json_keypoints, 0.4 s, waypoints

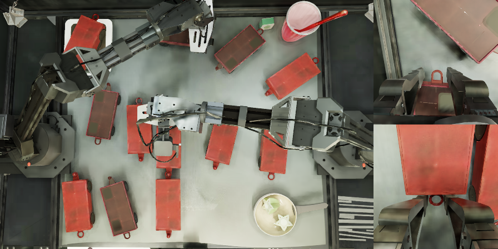R 89 70 41, 1 2 -100, 0 100 2, 20. L 336 -58 43, 13 -22 -97, -98 11 -16, 33. Camera 2 -6 850, 7 3 -100, 0 -100 -3
{"right": {"points": [87.3, 68.4, 161.4, 89.0, 50.4, 41.1, 89.1, 90.3, 41.8]}, "left": {"points": [320.1, -31.3, 158.8, 310.0, -54.7, 38.6, 361.9, -60.5, 47.0]}}

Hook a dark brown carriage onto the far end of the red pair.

{"right": {"points": [87.3, 68.3, 161.5, 89.0, 60.1, 41.4, 89.1, 80.1, 41.7]}, "left": {"points": [319.7, -31.6, 148.5, 307.6, -53.0, 27.9, 361.1, -59.1, 35.9]}}
